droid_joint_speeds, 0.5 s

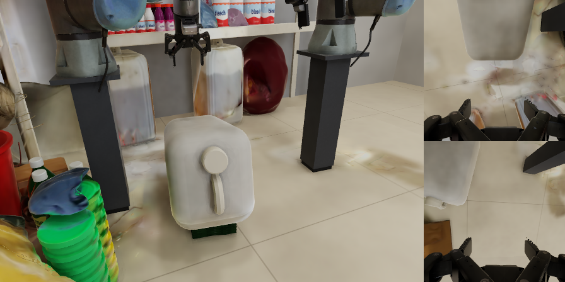R joints 204 -95 126 -117 -81 -73, -313 -106 547, -11 -14 -98, 14 -98 13, 88. L joints -142 -99 -156 -2 103 -44, 141 77 410, 31 -3 -95, 11 99 0, 88. Camera -839 280 576, 88 -25 -42, -29 -96 -3

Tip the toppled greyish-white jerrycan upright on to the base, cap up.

[0.10, 0.84, -0.79, 0.35, -0.38, 0.39, 0.00, 0.00, 0.00, 0.00, 0.00, 0.00, 0.00, 0.00]
